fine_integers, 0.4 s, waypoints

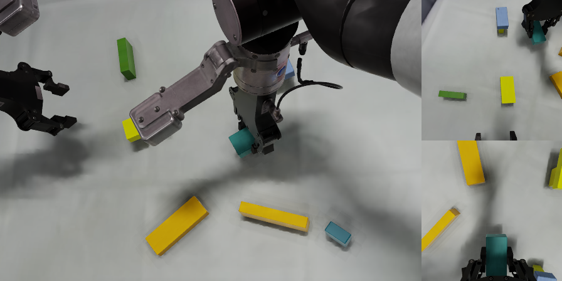R 392 -59 57, -15 22 -96, 84 54 -1, 29. L 410 195 119, 17 -38 -91, -91 -41 0, 45. Camera 154 -199 710, 32 27 -91, 10 -96 -25
39184,-5948,5731,-13828,-25392,-1779,2944,40988,19488,11870,24004,-15582,5177,4549

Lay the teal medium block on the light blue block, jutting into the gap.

46444,-7682,9214,-15879,-24436,-2151,1763,40987,19488,11867,23997,-15591,5180,4704
